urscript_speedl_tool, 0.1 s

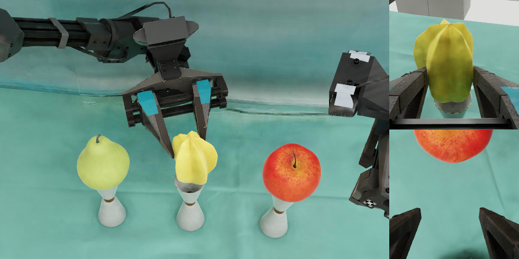R 208 511 337, -30 94 18, 39 -5 92, 54. L -10 540 411, 24 13 -96, -97 3 -24, 39. Camera 715, 0 78 63, 100 0 0

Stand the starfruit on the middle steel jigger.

speedl(in_tool([0.000, 0.000, 0.000, 0.00, 0.00, 0.00]), a=5) # right
rq_move(10) # right
speedl(in_tool([-0.009, 0.000, 0.001, 0.00, 0.00, 0.00]), a=5) # left
rq_move(255) # left
